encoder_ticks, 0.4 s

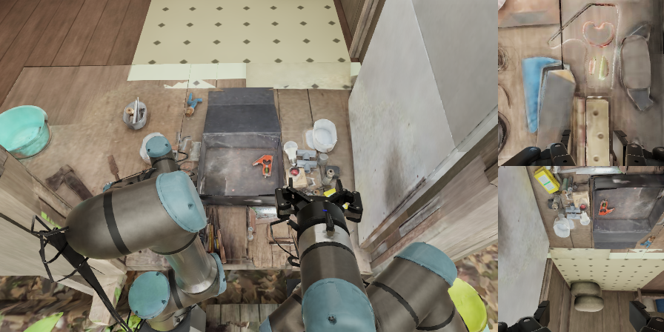R joints 129 -150 112 -102 -128 24, 146 -164 566, 86 -10 -50, 9 100 -5, 87. L joints -70 -95 -135 -40 90 -157, 410 251 26, 0 0 -100, -4 -100 0, 50. Camera -145 -39 1086, 54 1 -84, 0 -100 -1
3513,339,3320,888,587,2321,87,1253,972,511,1589,3074,262,50

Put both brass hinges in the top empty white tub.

3513,339,3320,888,587,2321,87,1254,960,506,1605,3074,262,50
